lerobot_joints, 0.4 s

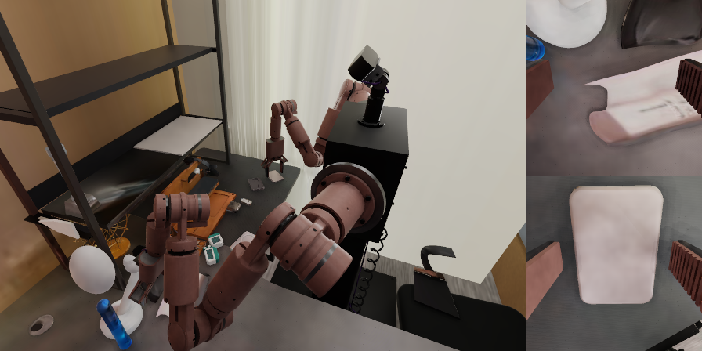R joints -69 116 124 -127 -32 128 6, 332 -324 17, 1 -1 -100, -65 -76 0, 72. L joints -112 -74 102 -141 -30 136 -50, 394 441 111, 31 0 -95, 1 -100 0, 81. Camera -43 740 778, 31 -76 -56, -93 -38 0
{"right_j1.pos": -68.8, "right_j2.pos": 116.1, "right_j3.pos": 124.1, "right_j4.pos": -126.5, "right_j5.pos": -31.8, "right_j6.pos": 128.4, "right_j7.pos": 6.2, "right_grip.pos": 88, "left_j1.pos": -112.5, "left_j2.pos": -74.1, "left_j3.pos": 101.6, "left_j4.pos": -141.4, "left_j5.pos": -29.7, "left_j6.pos": 136.3, "left_j7.pos": -49.9, "left_grip.pos": 100}

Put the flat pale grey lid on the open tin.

{"right_j1.pos": -69.2, "right_j2.pos": 116.3, "right_j3.pos": 124.2, "right_j4.pos": -126.1, "right_j5.pos": -31.3, "right_j6.pos": 127.8, "right_j7.pos": 6.3, "right_grip.pos": 87, "left_j1.pos": -111.9, "left_j2.pos": -74.2, "left_j3.pos": 101.7, "left_j4.pos": -141.7, "left_j5.pos": -29.4, "left_j6.pos": 136.2, "left_j7.pos": -49.9, "left_grip.pos": 100}
